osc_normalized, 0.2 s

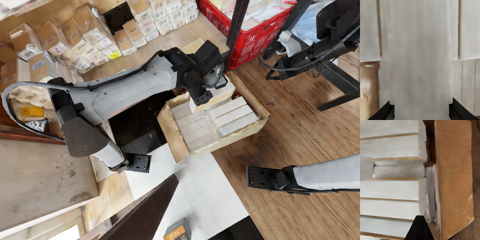R 379 -267 141, 18 37 -91, 47 -85 -25, 0. L 300 -21 113, 17 -28 -95, -87 -49 -1, 40. Camera 54 -10 567, 29 17 -94, 10 -98 -15

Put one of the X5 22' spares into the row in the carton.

[0.000, 0.000, 0.000, 0.000, 0.000, 0.000, 1.00, 0.007, 0.000, -0.108, -0.023, -0.009, -0.005, 0.70]
